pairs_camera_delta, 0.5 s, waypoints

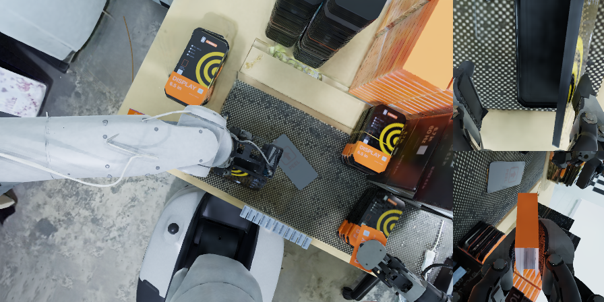R 294 205 547, -65 -59 47, -50 -13 -86, 14. L 23 8 650, 30 9 95, -36 93 2, 90. Camera 708, 0 3 -100

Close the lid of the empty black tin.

R: position x=+0 y=+0 z=+0 grip=-4 | L: position x=-21 y=+13 z=+5 rotation rx=-1.4 ry=+4.7 rz=+0.3 grip=-1
